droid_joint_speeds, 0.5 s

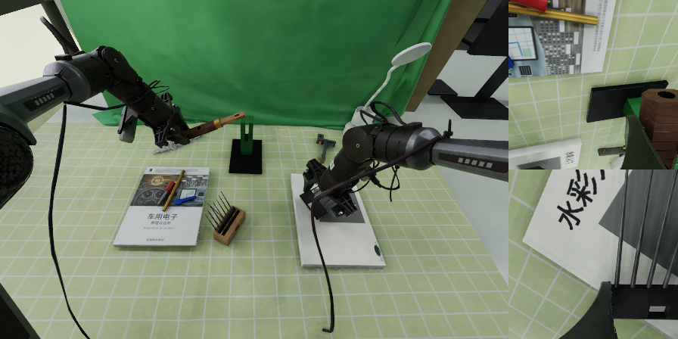R joints 24 104 -68 5 47 79, 336 -133 57, 14 12 -98, -83 -52 -19, 73. L joints -2 112 -98 -24 63 -87, 461 209 143, 27 -40 -88, 96 12 24, 28. Camera 13 38 515, 67 -2 -74, 1 -100 4

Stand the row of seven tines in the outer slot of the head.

[0.14, -0.12, 0.16, -0.33, -0.34, -0.24, 0.67, 0.00, 0.01, -0.02, 0.00, 0.02, 0.00, 1.00]
